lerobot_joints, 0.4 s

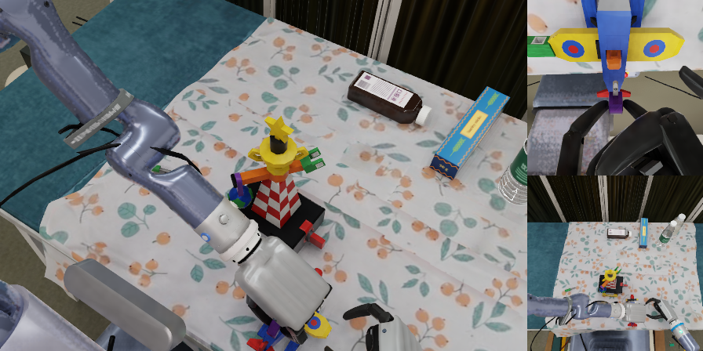R joints -20 -97 49 -93 11 -17 -106, 284 -195 62, -2 96 -28, 100 2 -1, 47, tips -37 61 130, -37 128 137, -33 84 80, -50 84 71, -68 90 65. L joints -85 -92 -12 -88 104 20 0, 235 -118 86, -51 -1 -86, -1 -100 2, 13, tips 45 73 127, 49 111 133, 39 83 79, 54 84 68, 70 91 59. Camera 9 -247 822, 48 32 -82, 55 -83 0
{"right_j1.pos": -20.2, "right_j2.pos": -97.2, "right_j3.pos": 48.8, "right_j4.pos": -93.4, "right_j5.pos": 10.6, "right_j6.pos": -17.4, "right_j7.pos": -105.6, "right_grip.pos": 47, "right_thumb_x.pos": -36.5, "right_thumb_y.pos": 60.7, "right_thumb_z.pos": 129.8, "right_index_x.pos": -36.7, "right_index_y.pos": 127.5, "right_index_z.pos": 136.9, "right_middle_x.pos": -33.2, "right_middle_y.pos": 83.8, "right_middle_z.pos": 79.5, "right_ring_x.pos": -49.7, "right_ring_y.pos": 84.2, "right_ring_z.pos": 71.3, "right_little_x.pos": -67.7, "right_little_y.pos": 89.7, "right_little_z.pos": 64.5, "left_j1.pos": -85.2, "left_j2.pos": -91.7, "left_j3.pos": -11.6, "left_j4.pos": -87.6, "left_j5.pos": 104.0, "left_j6.pos": 19.9, "left_j7.pos": -0.5, "left_grip.pos": 13, "left_thumb_x.pos": 45.2, "left_thumb_y.pos": 72.7, "left_thumb_z.pos": 127.3, "left_index_x.pos": 49.3, "left_index_y.pos": 110.5, "left_index_z.pos": 132.8, "left_middle_x.pos": 39.2, "left_middle_y.pos": 83.1, "left_middle_z.pos": 79.5, "left_ring_x.pos": 53.9, "left_ring_y.pos": 84.5, "left_ring_z.pos": 68.4, "left_little_x.pos": 69.9, "left_little_y.pos": 91.3, "left_little_z.pos": 58.9}

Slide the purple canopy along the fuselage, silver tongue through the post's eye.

{"right_j1.pos": -20.6, "right_j2.pos": -97.9, "right_j3.pos": 48.1, "right_j4.pos": -93.2, "right_j5.pos": 10.9, "right_j6.pos": -17.2, "right_j7.pos": -105.4, "right_grip.pos": 54, "right_thumb_x.pos": -36.6, "right_thumb_y.pos": 61.4, "right_thumb_z.pos": 129.7, "right_index_x.pos": -36.6, "right_index_y.pos": 127.0, "right_index_z.pos": 136.8, "right_middle_x.pos": -33.2, "right_middle_y.pos": 83.8, "right_middle_z.pos": 79.5, "right_ring_x.pos": -49.8, "right_ring_y.pos": 84.2, "right_ring_z.pos": 71.3, "right_little_x.pos": -67.7, "right_little_y.pos": 89.7, "right_little_z.pos": 64.5, "left_j1.pos": -86.1, "left_j2.pos": -93.0, "left_j3.pos": -10.1, "left_j4.pos": -85.3, "left_j5.pos": 105.6, "left_j6.pos": 21.7, "left_j7.pos": -2.5, "left_grip.pos": 0, "left_thumb_x.pos": 45.3, "left_thumb_y.pos": 72.5, "left_thumb_z.pos": 127.4, "left_index_x.pos": 49.3, "left_index_y.pos": 110.5, "left_index_z.pos": 132.8, "left_middle_x.pos": 39.3, "left_middle_y.pos": 83.1, "left_middle_z.pos": 79.6, "left_ring_x.pos": 53.9, "left_ring_y.pos": 84.5, "left_ring_z.pos": 68.4, "left_little_x.pos": 69.9, "left_little_y.pos": 91.3, "left_little_z.pos": 59.0}
